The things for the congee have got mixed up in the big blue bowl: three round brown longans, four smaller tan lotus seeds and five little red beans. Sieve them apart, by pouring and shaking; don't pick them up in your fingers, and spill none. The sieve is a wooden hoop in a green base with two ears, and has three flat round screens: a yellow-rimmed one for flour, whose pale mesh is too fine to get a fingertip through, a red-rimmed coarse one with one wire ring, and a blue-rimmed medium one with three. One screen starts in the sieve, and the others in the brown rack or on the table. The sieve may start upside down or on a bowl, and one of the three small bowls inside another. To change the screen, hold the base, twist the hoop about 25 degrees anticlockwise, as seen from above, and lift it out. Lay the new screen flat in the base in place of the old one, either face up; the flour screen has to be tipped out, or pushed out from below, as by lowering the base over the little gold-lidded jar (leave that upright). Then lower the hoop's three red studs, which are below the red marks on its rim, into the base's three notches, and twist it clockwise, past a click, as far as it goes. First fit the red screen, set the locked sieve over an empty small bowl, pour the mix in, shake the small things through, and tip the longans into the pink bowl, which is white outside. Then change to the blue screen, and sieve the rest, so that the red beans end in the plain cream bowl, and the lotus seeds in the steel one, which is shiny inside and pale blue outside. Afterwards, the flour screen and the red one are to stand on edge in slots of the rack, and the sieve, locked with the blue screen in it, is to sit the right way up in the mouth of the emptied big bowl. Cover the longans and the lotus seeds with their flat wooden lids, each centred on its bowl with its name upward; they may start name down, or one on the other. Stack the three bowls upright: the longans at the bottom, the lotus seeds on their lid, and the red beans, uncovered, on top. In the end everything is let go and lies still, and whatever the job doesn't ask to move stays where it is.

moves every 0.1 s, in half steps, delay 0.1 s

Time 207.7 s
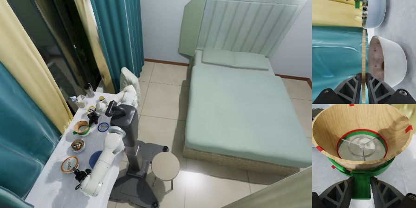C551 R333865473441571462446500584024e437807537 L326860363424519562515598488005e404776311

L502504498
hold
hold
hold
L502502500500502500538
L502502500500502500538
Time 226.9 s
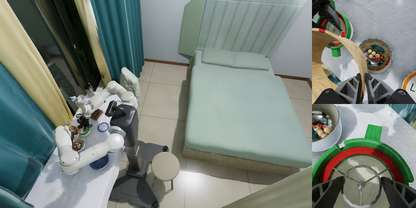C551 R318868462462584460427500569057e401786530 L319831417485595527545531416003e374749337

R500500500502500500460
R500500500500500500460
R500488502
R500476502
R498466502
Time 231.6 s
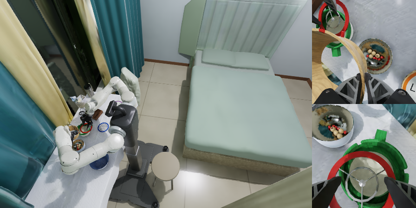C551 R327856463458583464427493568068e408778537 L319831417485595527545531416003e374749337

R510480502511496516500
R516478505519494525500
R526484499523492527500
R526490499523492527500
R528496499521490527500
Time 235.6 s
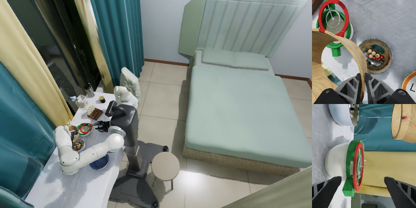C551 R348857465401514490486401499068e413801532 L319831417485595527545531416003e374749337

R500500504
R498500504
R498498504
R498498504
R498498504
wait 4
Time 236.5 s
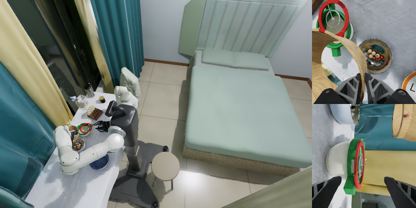C551 R348858466401514491486401499068e414802533 L319831417485595527545531416003e374749337

hold
R492502498500500502477
R484504499500500500477
R482504497500498500486
R484502497
R486504497
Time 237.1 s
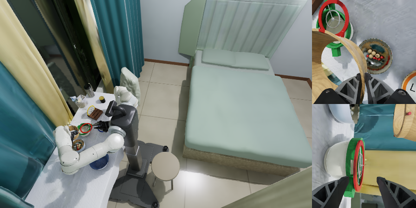C551 R345858466401514491486401499045e413801532 L319831417485595527545531416003e374749337

R488506497
R488504499e504508498
R490504498e504508498
R492504500
R492506498
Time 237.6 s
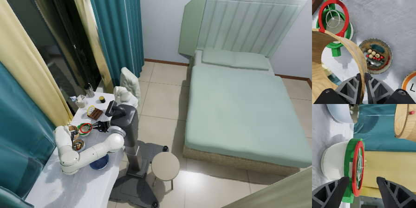C551 R342859465401514490486401498044e413802532 L319831417485595527545531416003e374749337

R492504496
R492502498
R492502498
R492502498
R492502498
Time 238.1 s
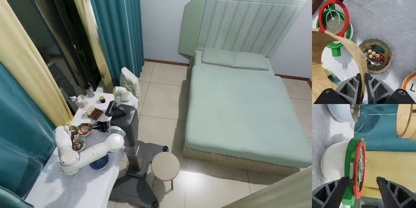C551 R341859465401514490486401498044e412802531 L319831417485595527545531416003e374749337

R492502496
R492502496
R492504498
R492504498
R492502498
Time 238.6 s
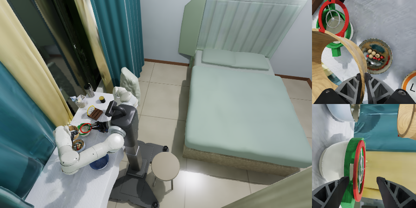C551 R339860465401514490486401498044e411802531 L319831417485595527545531416003e374749337

R496500496
hold
hold
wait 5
R500502500500500500460
R500502500500500500460
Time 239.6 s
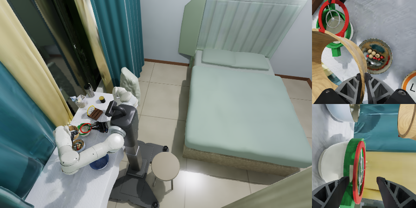C551 R338860465401514490486401499038e410802530 L319831417485595527545531416003e374749337

R500500500500500500470
R500500500500500500490
hold
hold
hold
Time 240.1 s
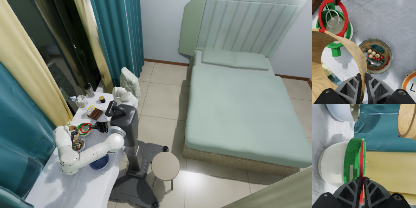C551 R338860465401514490486401498004e410802530 L319831417485595527545531416003e374749337

R500488502500502498498
R500478506500502496498
R500468508498502494498
R500468510
R500470508500502496498
R500472508500502494498
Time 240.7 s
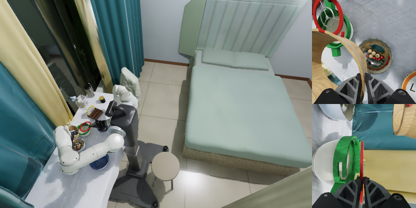C551 R338854466402517492483402500004e411797533 L319831417485595527545531416003e374749337

R500474506
R501478514500502490498
R503484524499506482498e499452516
R499478526497506482498e499446516
R499478520497504486498
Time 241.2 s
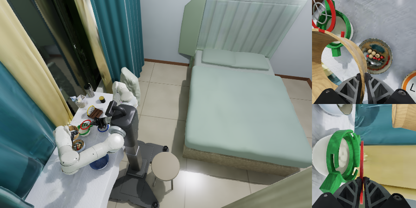C551 R338850470404528495472404502004e412790537 L319831417485595527545531416003e374749337

R499480524497506484498
R501484526497506482498
R499480526497506482498
R499484522497504486498
R499480522495504486498e506452508
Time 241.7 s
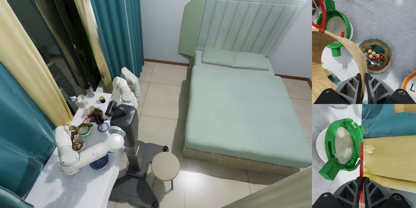C551 R338846476410543498457410506004e415779540 L319831417485595527545531416003e374749337

R501484526495506482498e508446508
R497478526497506482498
R497482522499506486498
R497482522497506486498
R501486526497506482498
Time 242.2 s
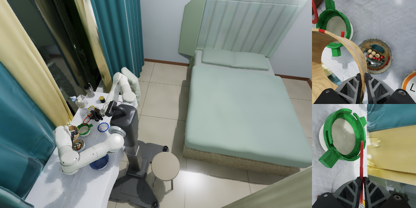C551 R339844481418557501444418511004e418768542 L319831417485595527545531416003e374749337

R497482528497506482498
R497484522497506486498e510458500
R497484524497506486498e508456498
R497486528497506482498
R495486530497506482498
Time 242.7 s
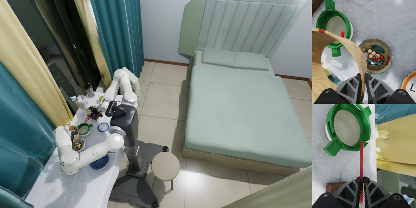C551 R339841487428570503431429516004e421759543 L319831417485595527545531416003e374749337

R495488524497506488498
R497490524497506486498
R501494528497506480498e504460490
R496490534497508480498e499452488
R495490524499506488498
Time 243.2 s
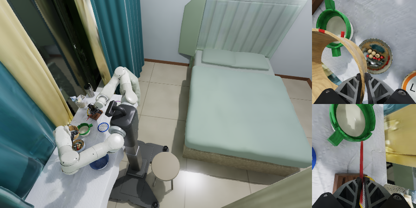C551 R340840493441581503421442522004e423752542 L319831417485595527545531416003e374749337

R495492524499506488498
R501498526497506480498
R496494534497508480498
R497494524497506488498e493468486
R499496522497506486498e491466482
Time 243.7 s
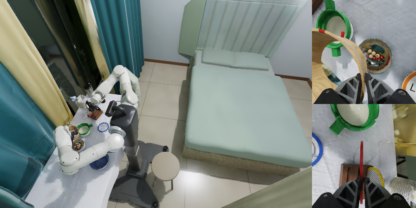C551 R339839499454589504415455528004e422746540 L319831417485595527545531416003e374749337

R501498528499506480498
R496498536499508480498
R497498524497504488498
R499500524497504486498
R501500526497506480498
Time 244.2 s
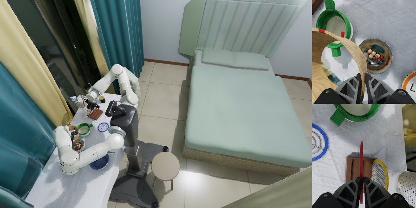C551 R340838504469595503411469533004e419740536 L319831417485595527545531416003e374749337

R498500534497508478498
R499502524499506486498
R499504522499506488498
R505504522497506482498
R501504526497506482498
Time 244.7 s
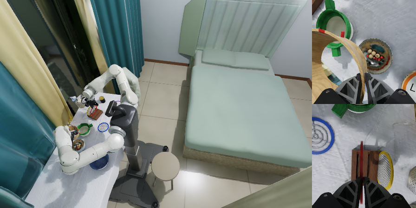C551 R340838510484599502409484538004e415738532 L319831417485595527545531416003e374749337

R499504524499506484498
R501504518500504490498
R501508512
R502514508500502496498
R504516506
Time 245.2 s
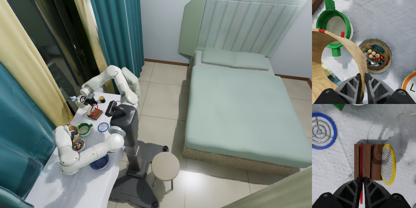C551 R340839514493600501409493541004e411737530 L319831417485595527545531416003e374749337

R502516506500502496498
R502514506500500496498
R502512504500500496498
R502510504
R502510504500502496498
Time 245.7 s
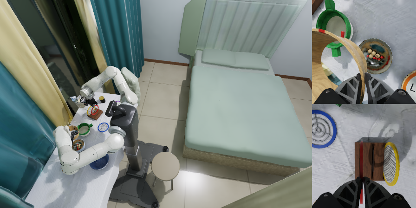C551 R340842515495600501409495541004e409739529 L319831417485595527545531416003e374749337

R502510504
R502510504
R502508504498500498498
R502508504
R502510504500502496497
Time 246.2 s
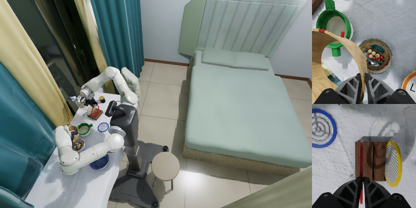C551 R340844515497600500409497542004e407740529 L319831417485595527545531416003e374749337

R502510504
R502508504
R502508504
R502510504500500498497
R502508504
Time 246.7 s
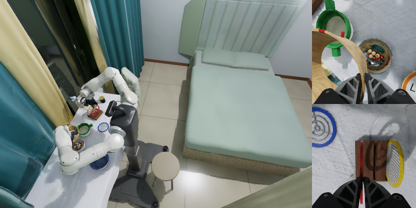C551 R340846516499600500410499543004e406741529 L319831417485595527545531416003e374749337

R502504502
hold
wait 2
R502510502
R502516502
R502516502
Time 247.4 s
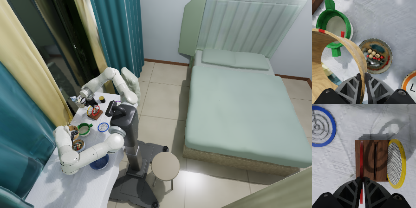C551 R340847516499600500409499543004e405741529 L319831417485595527545531416003e374749337

R500514502
R498514500
R500512500
R500508498
R498506498
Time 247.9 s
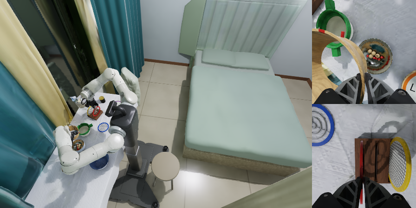C551 R340851517500600501410499543004e404743529 L319831417485595527545531416003e374749337

R498508498
R500508498
R500508498
R498506498
R498506498
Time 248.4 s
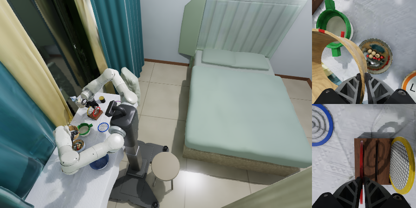C551 R340853517500600501410499543004e404744529 L319831417485595527545531416003e374749337

R498506498
R500506498
R500506498
R500508498
R498508498
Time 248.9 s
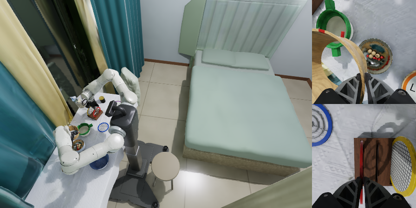C551 R340854517500600501410499543004e403745529 L319831417485595527545531416003e374749337

R498506498
R498504498
hold
hold
hold
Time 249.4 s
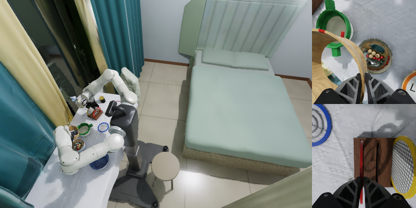C551 R340856517500600500410499543004e403746529 L319831417485595527545531416003e374749337

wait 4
R500500498500500498540
R500500498500500498540
R500500500500500500540
R502500502500500500520
R502500500500500500507
hold
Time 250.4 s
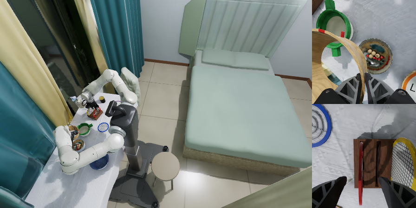C551 R340856516500600500409500542052e402746528 L319831417485595527545531416003e374749337

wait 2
R504488496
R508478492
R507472488498498500500
R507474488
R508474490
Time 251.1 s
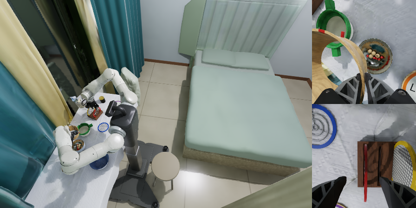C551 R341852514500600500409500542053e404744529 L319831417485595527545531416003e374749337

R510476490
R511486483500498500500
R515496479498496500500
R517500475
R515498473498498502500
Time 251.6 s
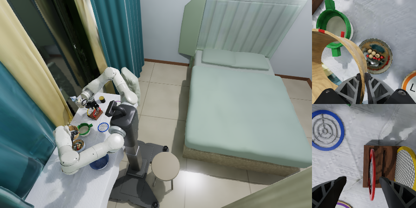C551 R344848510500600499408500540053e406741529 L319831417485595527545531416003e374749337

R515498473498496502500
R517498473
R513498475500496500500
R513504477
R513510477498498500500
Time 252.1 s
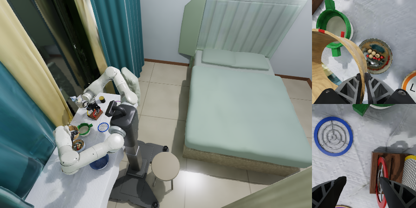C551 R347848504499600498407500537053e408741530 L319831417485595527545531416003e374749337

R515514475498496500500
R515516477
R515516477
R515516477498498498500
R515514477
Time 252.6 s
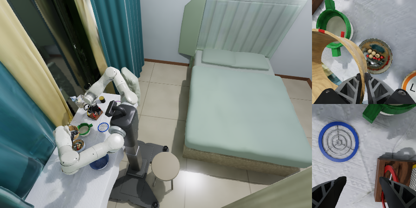C551 R350851498498600497407499536053e407742530 L319831417485595527545531416003e374749337

R513516479498496500500
R513520481
R513524481
R513524481500498498500
R513522481
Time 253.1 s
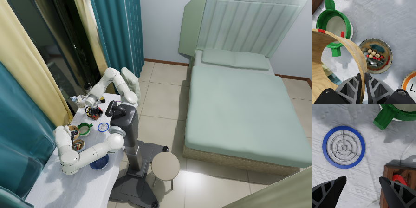C551 R353856494498600496406500534053e406744530 L319831417485595527545531416003e374749337

R513522481498496500500
R513522483
R511522483
R511524483
R511526483500498498500
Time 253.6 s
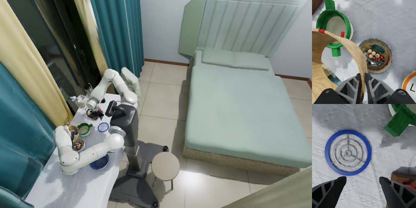C551 R355861489498600495405499532053e403747530 L319831417485595527545531416003e374749337

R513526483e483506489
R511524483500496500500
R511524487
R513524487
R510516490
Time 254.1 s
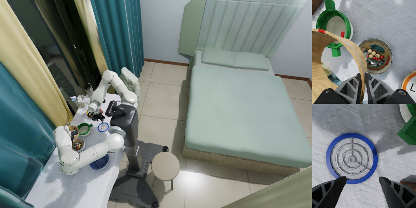C551 R357867486498600495405499530053e400750528 L319831417485595527545531416003e374749337

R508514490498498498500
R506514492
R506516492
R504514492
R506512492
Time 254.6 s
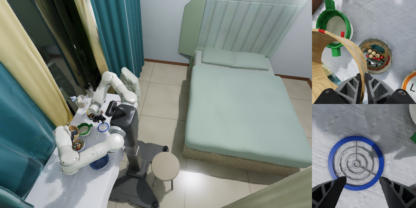C551 R359871484498600494404500529053e399752528 L319831417485595527545531416003e374749337

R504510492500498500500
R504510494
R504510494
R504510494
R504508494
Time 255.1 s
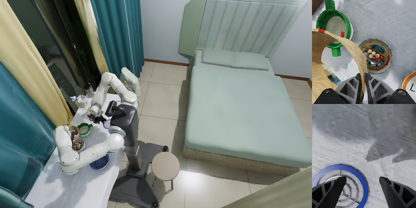C551 R360873482498600494404500529053e397754527 L319831417485595527545531416003e374749337

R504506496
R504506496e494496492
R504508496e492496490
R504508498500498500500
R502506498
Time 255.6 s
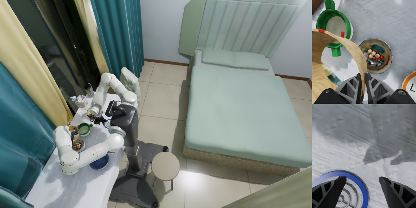C551 R360875481498600494404500529053e396754526 L319831417485595527545531416003e374749337

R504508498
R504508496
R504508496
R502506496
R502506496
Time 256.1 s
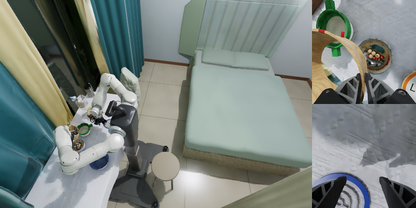C551 R361876480498600494404500528053e395755526 L319831417485595527545531416003e374749337

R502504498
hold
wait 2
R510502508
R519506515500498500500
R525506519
